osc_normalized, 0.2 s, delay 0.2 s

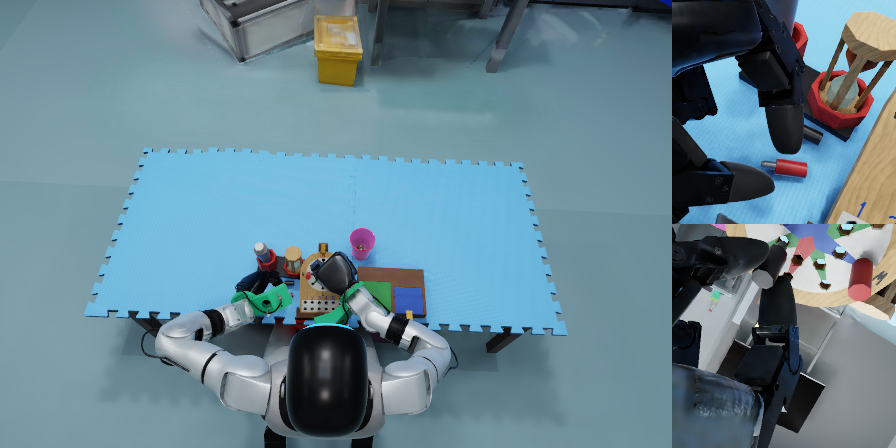R 323 -1 128, 65 -1 -76, 38 87 31, 11, tips 8 78 123, 4 98 117, -42 46 51. L 278 127 61, -4 -62 -79, -100 8 -1, 18, tips -4 -76 127, -5 -101 122, -46 -48 60. Camera -132 -2 1105, 52 -1 -85, 1 -100 2

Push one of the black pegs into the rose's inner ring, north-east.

[0.024, 0.002, -0.028, -0.003, -0.003, -0.002, 1.00, 0.000, 0.000, 0.000, 0.000, 0.000, 0.000, 0.000, 0.000, 0.000, 0.000, 0.000, 0.000, 0.000, 0.000, 0.000, 0.50, 0.000, 0.000, 0.000, 0.000, 0.000, 0.000, 0.000, 0.000, 0.000]
